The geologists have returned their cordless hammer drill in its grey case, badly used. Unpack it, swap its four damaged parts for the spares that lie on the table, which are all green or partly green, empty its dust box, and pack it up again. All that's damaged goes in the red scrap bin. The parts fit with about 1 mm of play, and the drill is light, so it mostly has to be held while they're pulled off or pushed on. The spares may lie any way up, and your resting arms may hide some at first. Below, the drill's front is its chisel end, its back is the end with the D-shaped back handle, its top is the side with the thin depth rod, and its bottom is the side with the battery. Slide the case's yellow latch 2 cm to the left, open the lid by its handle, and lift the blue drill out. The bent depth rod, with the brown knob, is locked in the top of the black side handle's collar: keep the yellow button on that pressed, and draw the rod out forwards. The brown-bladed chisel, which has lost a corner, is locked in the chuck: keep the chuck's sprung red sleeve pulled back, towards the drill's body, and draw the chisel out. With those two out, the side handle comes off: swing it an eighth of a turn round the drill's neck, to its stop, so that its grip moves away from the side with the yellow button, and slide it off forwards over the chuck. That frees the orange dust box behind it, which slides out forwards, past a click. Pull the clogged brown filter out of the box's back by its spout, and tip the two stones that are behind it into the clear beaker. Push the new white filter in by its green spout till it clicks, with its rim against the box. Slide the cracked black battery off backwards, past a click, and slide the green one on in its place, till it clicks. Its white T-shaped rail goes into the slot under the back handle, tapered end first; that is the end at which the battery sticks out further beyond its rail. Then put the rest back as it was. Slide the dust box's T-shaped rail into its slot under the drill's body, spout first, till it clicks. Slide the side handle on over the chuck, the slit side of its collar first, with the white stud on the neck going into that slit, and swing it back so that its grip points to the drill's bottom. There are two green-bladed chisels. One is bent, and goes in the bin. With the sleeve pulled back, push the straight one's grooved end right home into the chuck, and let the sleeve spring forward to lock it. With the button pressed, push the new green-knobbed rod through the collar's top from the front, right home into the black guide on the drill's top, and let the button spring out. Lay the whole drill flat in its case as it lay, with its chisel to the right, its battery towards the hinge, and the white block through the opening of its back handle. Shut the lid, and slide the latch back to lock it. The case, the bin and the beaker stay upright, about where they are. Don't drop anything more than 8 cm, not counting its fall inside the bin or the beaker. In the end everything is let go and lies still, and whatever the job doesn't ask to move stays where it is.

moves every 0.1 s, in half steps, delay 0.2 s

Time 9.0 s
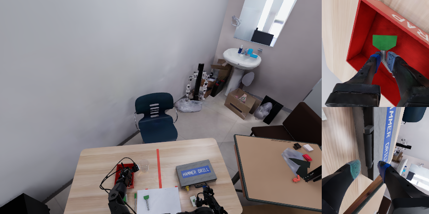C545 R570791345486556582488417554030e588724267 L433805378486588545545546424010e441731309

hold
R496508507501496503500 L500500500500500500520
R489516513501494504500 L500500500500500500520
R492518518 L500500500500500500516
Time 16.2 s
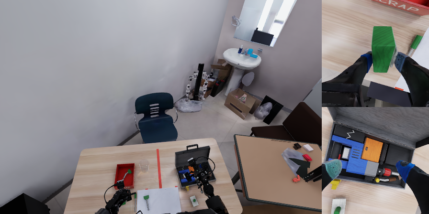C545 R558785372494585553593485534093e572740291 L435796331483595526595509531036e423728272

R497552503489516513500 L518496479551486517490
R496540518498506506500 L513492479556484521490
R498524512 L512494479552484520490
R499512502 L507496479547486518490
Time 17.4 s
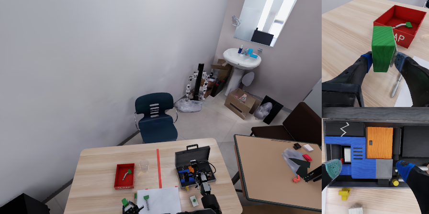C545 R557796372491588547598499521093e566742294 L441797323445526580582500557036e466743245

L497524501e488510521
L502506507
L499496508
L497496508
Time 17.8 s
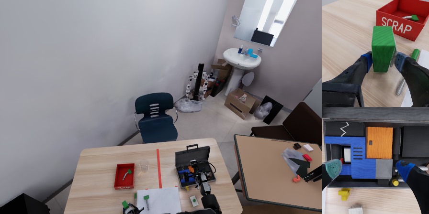C545 R557796372491588547598499521093e566742294 L440803322445527579582499558036e466745249

L498496506
L498496506
L500496506
L501498504
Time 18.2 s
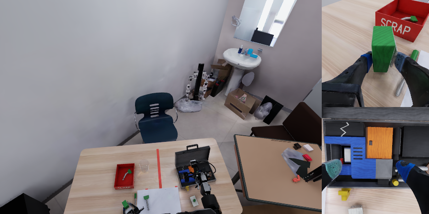C545 R557796372491588547598499521093e566742294 L440802323445526579582499558036e466745249

hold
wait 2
L500506500
L500512500
L500510500
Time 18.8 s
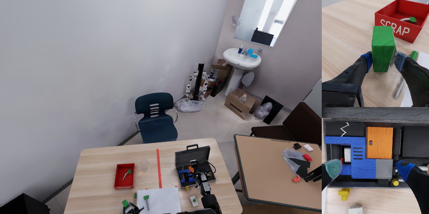C545 R557796372491588547598499521093e566742294 L440802323445526579582499557036e466746250

L501512498
L501514498
L501512498e486504510
L503512499e483504511
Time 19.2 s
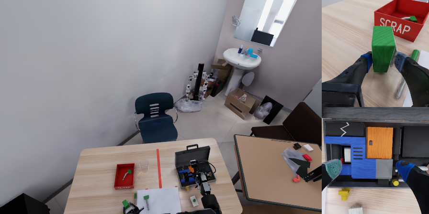C545 R557796372491588547598499521093e566742294 L440804323445525580583500556036e466746252

L506512502
L502516501
L500500500500500500490
L500500500500500500490
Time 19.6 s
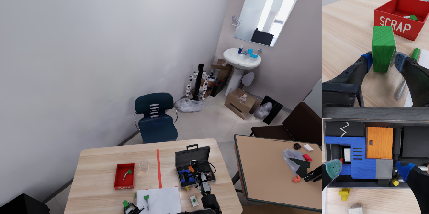C545 R557796372491588547598499521093e566742294 L440805324445523580582500557036e464747254

hold
hold
L501502496
L501504496
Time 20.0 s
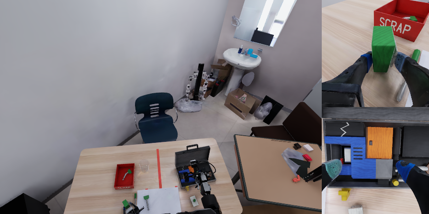C545 R557796372491588547598499521093e566742294 L440805324445523580582499557036e464747254

R502508505499502497500 L501502498500500500527
R507514511497504497500 L501502498500500500527
R504520512 L501502498498500499519
R504522512 L501500498
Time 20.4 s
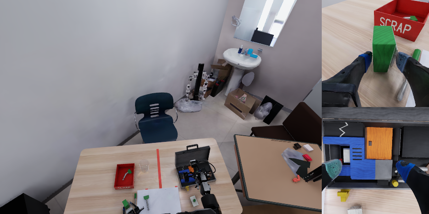C545 R557798373492588546598498520093e565742295 L440805324445523580582500557058e464747254

R501526511 L503500499
R499524510
R499520508 L510488484e489492483
R499518508 L518474472e488484466
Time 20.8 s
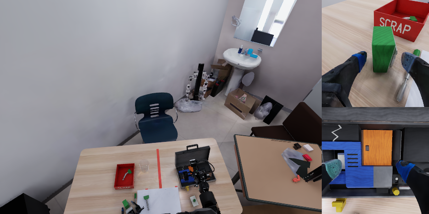C545 R558802376493588546598498519093e563742299 L440805324445523580582499557060e464747253

R501512504500502500472 L537458460499510497500
R500504500500502500472 L550448454498516493500
R501502496498500499482 L566444455491536484500
R501502498498500499482 L578444463488552475500
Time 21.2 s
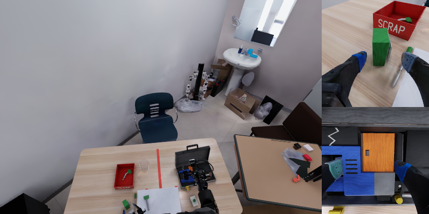C545 R557804377493588547598498519084e562742301 L445800318448524582584498554060e461743246

R501502498500500500482 L582440471486560472500
R501504496 L586440477487562470500
L586438496487564470500
L585440512487564470500
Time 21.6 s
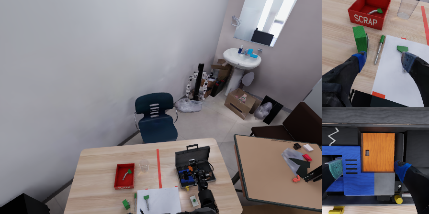C545 R557804377493588547598498519084e562742301 L461788311489540591597486518060e446729236

R502484501 L583438543487562470500e429474541
R501468504 L580438563487562470500e440496558
R498452506 L570432579493560472500
R501436517 L568434578494560475500
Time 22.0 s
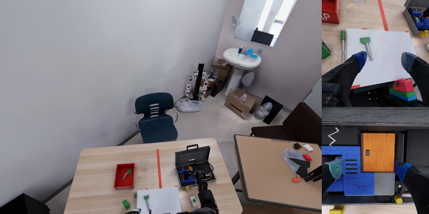C545 R557804376493590544598498520084e562742300 L478779315538549579591463479060e431723242

R504416514506502502490 L560458567497544484500
R506400508508502503490 L551478562501526490500
R508404484512498502490 L541504540498512495500
R509414463516494503490 L531514527
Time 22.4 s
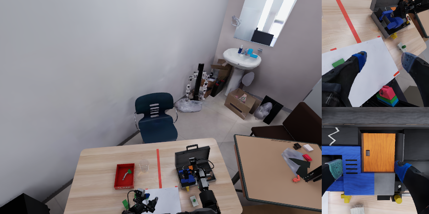C545 R557792374493591541598498520083e566741296 L490770330566544561574452454060e427729255

R498438444526480511490 L516510514
R488452441538468517490 L505504504
R483456444544464519490
R481460445542464519490
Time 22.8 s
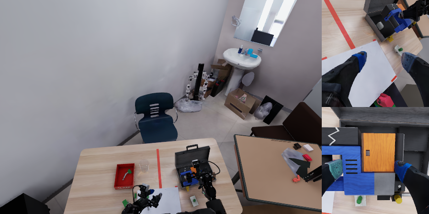C545 R557782363481583552595502531083e573740282 L494771333568543559573450453060e430734259

R475460449543464521490
R473462450543464523490
R462470462541464522490
R450476472541464522490e517478487
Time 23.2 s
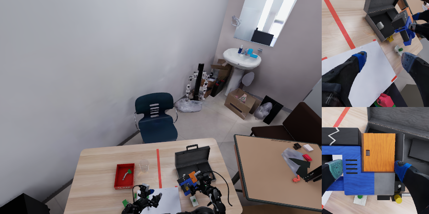C545 R553779352459567562585503552083e577735267 L494771333568543559573450453060e430734259

R429488491540466524490e513496517
R412498497538464524490
R403500511540466526490
R398496520541466529490
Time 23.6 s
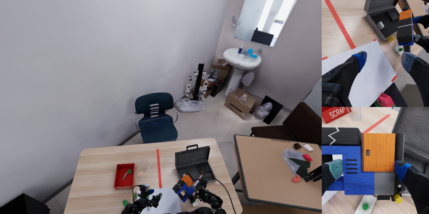C545 R542778346435544562568496573083e579733265 L494771333568544559573450453060e430734259

R401496523539468528490e472534583
R407496523538470526490e465528590
R432492519529478520490
R450490517521486518490
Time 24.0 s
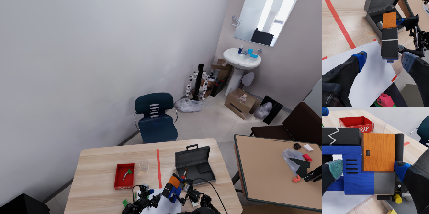C545 R521782346416520550548486587083e573740277 L494772333568544559573450453060e430734259

R478484516514494513490
R493480514508500509490
R499474515508502509490
R500474513508502509490
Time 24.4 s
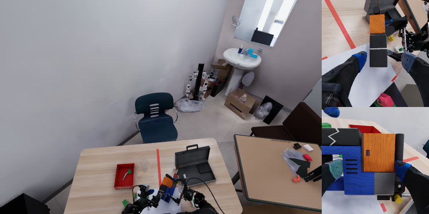C545 R513785347410510542540481590083e567743286 L494772333568544559573450453060e430734259

R500474513508502509490
R500472513508502509490
R500478513504502506490
R499484508
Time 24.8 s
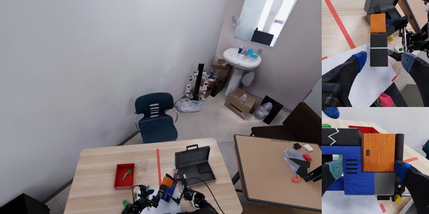C545 R513784347410509543540480589083e567743286 L494772333568544559573450453060e430734259

R501492504
hold
hold
hold
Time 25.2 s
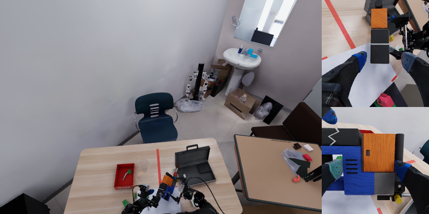C545 R513781348410506543541479589083e567743286 L494772333568544559573450453060e430734259

hold
L506514506499498497500
L511528512497494497500
L520530522497494497500
L526522528
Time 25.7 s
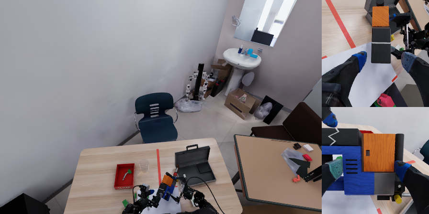C545 R513781348410506543541480589083e567743286 L494774333567544559573449454061e431736260

L526516530
L521516524
L512510515500500500465
L504504506500500500465
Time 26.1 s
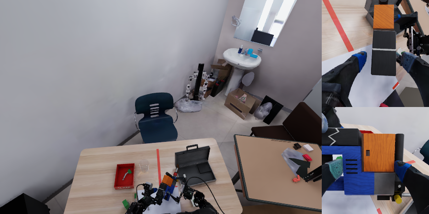C545 R513781348410506543542480589083e567743286 L500778338567544560573448456061e436741263

L499500502500500500477
L499500502500500500487
L499500502500500500487
L499500502500500500487
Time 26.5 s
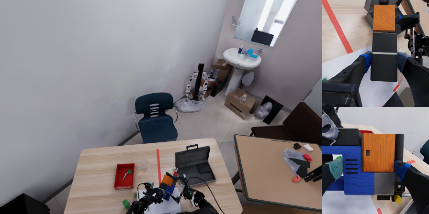C545 R513781348410506544542480589083e567743286 L500779339567544560573448456040e437742264

R502496505502502501490 L498506493499500502490
R504492512504504501490 L496510488497502503490
R507488517503506503490 L496512482495502502490
R509486522505506504490 L495516477494504504490
R509488518503506503490e507494511 L492516474494502504490
R504490512e509494510 L492512474
R497492503 L491512471
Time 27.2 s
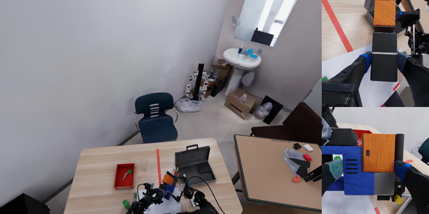C545 R514781350411506545543479588083e567743287 L500779337567544559573448456040e437741263

R495492502 L489510477499502502490
R493496496502498501490 L490506480500500500490
R489500490500494500490 L489502483503498499490
R491498490 L492500487
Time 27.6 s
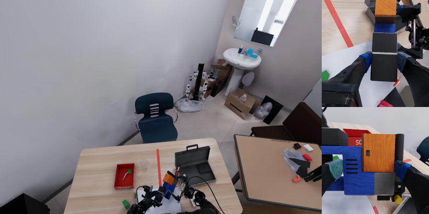C545 R515781350411506546544479587083e568743288 L498780334567545559573448456040e435740261

R493496496 L496500492
R496494499
R496494499
R494494498
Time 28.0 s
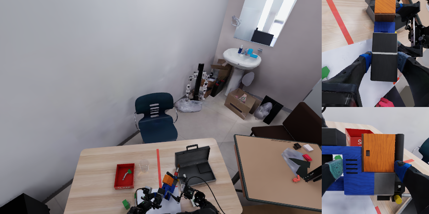C545 R514782349411506544542479588083e568742288 L498781332567544560574448457040e435739259

R494494498
R496498499
hold
hold
R497500497 L494504481
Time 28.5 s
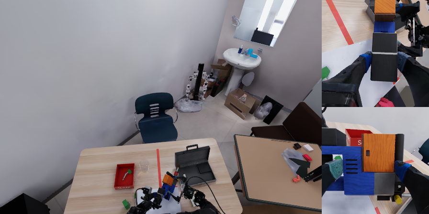C545 R514781349410506544542479588083e568742287 L498780332567544560573448456040e434738258

R496502494 L486508466
R498502495 L477510456499500502490
L471510456501498504490
L446512477504492520490
L428512501505488534490
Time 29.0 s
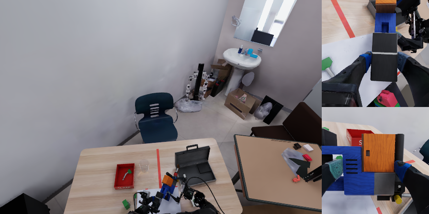C545 R513781348410506544542479588083e568743287 L493783325565545561575450457040e431734255

L399512535508478545490
R500506500 L386508556508474549490
R500506500 L386508579504472544490
R500506500 L396506595500472532490
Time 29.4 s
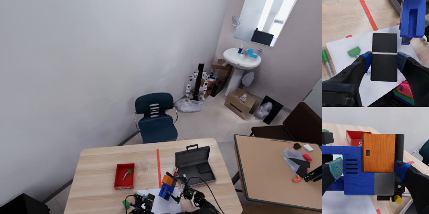C545 R513781349410504544542479588083e568743287 L475787327542560568591476466040e428730255

R502506501 L400500614500470523490
R503504499 L402502614497470520490
L414502621495474513490
Re508494507 L421502625496476507490
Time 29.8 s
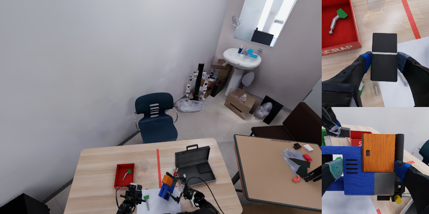C545 R513781349410505544542479588083e568743287 L455789346517569570598495482040e428734264

Re508494507 L427500627493480502490
L432504625491482501490
L438504614493482502490e540504613
L447508598494484500490
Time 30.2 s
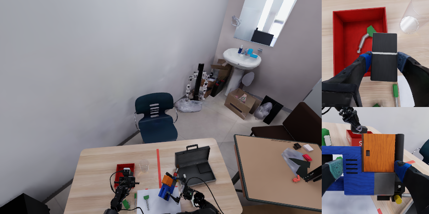C545 R513781348410505544542479588083e569742288 L439791369503574568600499497040e433738282

L470534562495490496490
L479550537498494499490
L497556514
L504550501
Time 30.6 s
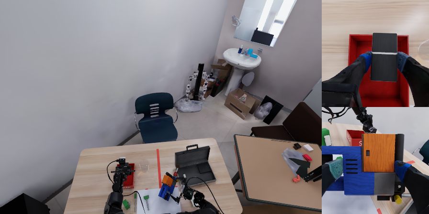C545 R513781348410505544542479588083e569742288 L431796384498575566600499504040e439737299

L502520505
L505500510
L504492512
L506492513
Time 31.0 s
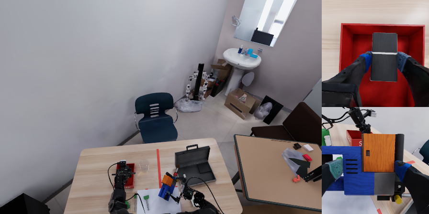C545 R513781348410505544542480588083e569742288 L431804381497577563600499505040e443737303

L507492511
L509492511
L506494508
L504496506
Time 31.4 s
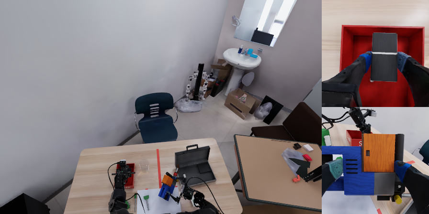C545 R513781348410505544542479588083e569742288 L431803382497577564600499505040e443737304

hold
hold
hold
L500500500500500500520
L500500500500500500520
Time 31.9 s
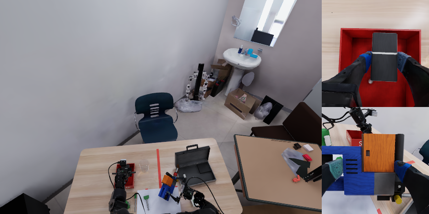C545 R513781348410505544542479588083e569742288 L431803383498576565600499504040e443737304

L501500498500500500514
L501498498
hold
L498500495
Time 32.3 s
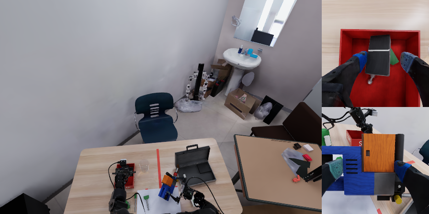C545 R513781348410505544542479588083e569742288 L432802384498575566600499504058e443737303

L496482488
L496460486
L496440473508508507500
L501430460515520511500
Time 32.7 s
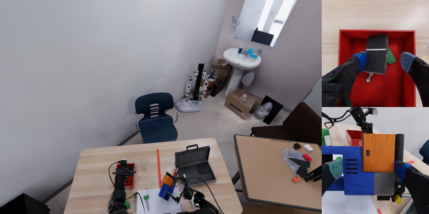C545 R513781348410505544542479588083e569742288 L432799382498577564600499504058e440737298

L502434427522536522500
L505434411530548529500
L509448393530558525500
L512458386523564519500
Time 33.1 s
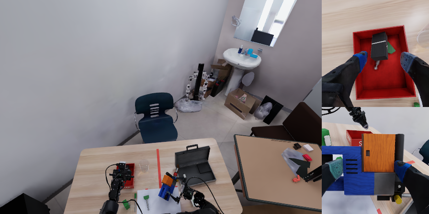C545 R513781348410505544542479588083e569742288 L431786370503566575598514484058e429734282

L508480382514564509500
L508496384507564498500
L503520385498556489500
L493540385491548484500
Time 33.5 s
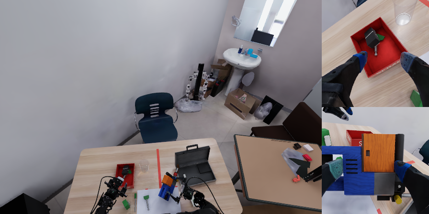C545 R513781348410505544542479588083e569742288 L435780348536554576580524445058e418722266

L495554391483538475500
L493560398477532473500
L499556436484520478500
L500554464490512486500
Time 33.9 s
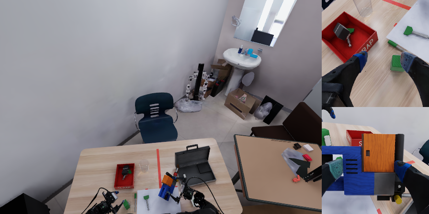C545 R513781348410505544542479588083e569742288 L435788326566552555561506421058e418720266

L510544491496504492500
L511538506
L508518509
L502506505
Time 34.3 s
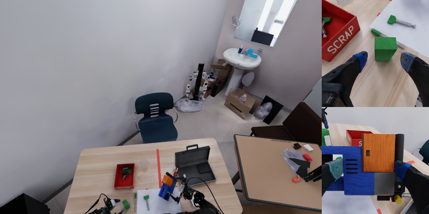C545 R513781348410505544542479588083e569742288 L436797322572550549557499418058e422728271

hold
hold
hold
hold
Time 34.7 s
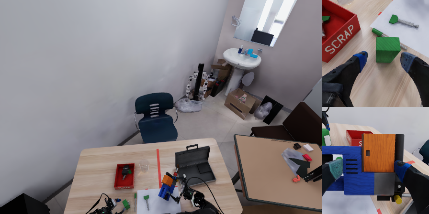C545 R513781348410505544542479588083e569742288 L437798323571550549558498418058e423730272

R508498501513500494490 L510508501
R516494501525500488490 L520514503
R519488500540500482490 L523524506
R518486498547502480490 L520530509500498500500
R479486493547502480490 L514528509
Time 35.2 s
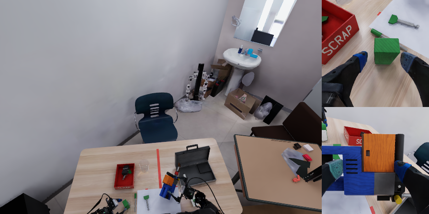C545 R515780349411505545540462583083e570741288 L439801323572549549557499418058e424732273

R441486493546502482490 L510522508
R408484490543500485490 L502512505500500500468
R396484490538500488490 L501504503500500500468
R418490491529502491490 L499500502500498500480
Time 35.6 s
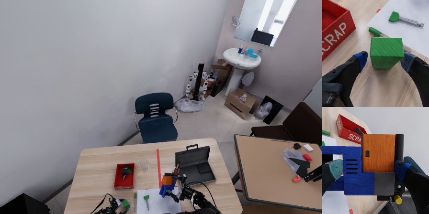C545 R510778349412503548534434567083e570742286 L442805324571549550558499418052e427735276

R442490495521502494490 L500500500500500500487
R475494500510502495490 L500502500500500500487e496494507
R489496501 L500502500500500500487
R496498501 L499502496
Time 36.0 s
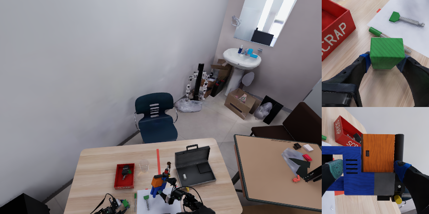C545 R495776346412501548529422555083e565744286 L442805325572549550558499419040e428735276

L496500499
L497478501
L497454501
L513434498493500502490
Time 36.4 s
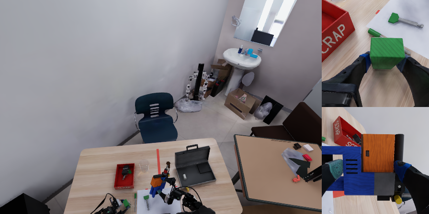C545 R495776346412501548529421554083e565745286 L442805325571550549557499418040e425732275

L532430498489502502490
L553434495482506504490
L561444494475506506490e465426498
L566456491470506507490e473436510
